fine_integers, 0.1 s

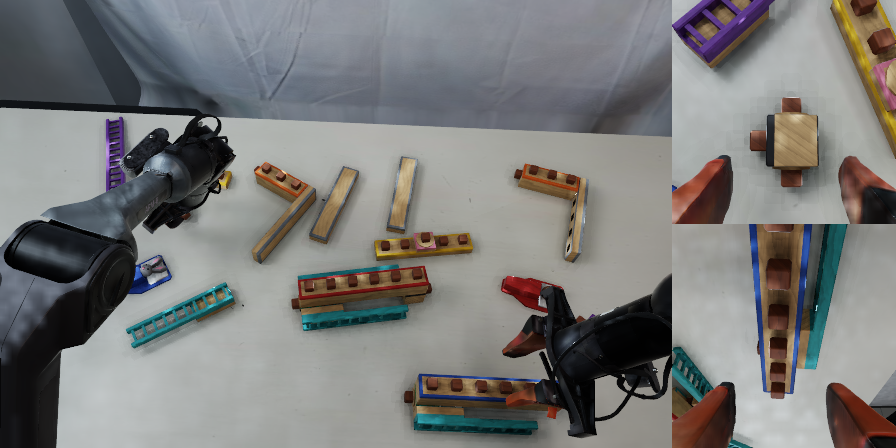R 202 -221 131, -1 49 -87, -100 -1 1, 45. L 490 273 53, 26 42 -87, 86 -51 1, 56. Camera -7 -9 758, 55 3 -83, 5 -100 0
20209,-22053,13067,-19431,19372,5124,4458,49001,27306,5280,-24485,-13979,-6492,5630

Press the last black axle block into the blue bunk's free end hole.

20208,-22049,13066,-19451,19356,5133,4588,49212,27709,4713,-24380,-14011,-6541,5698
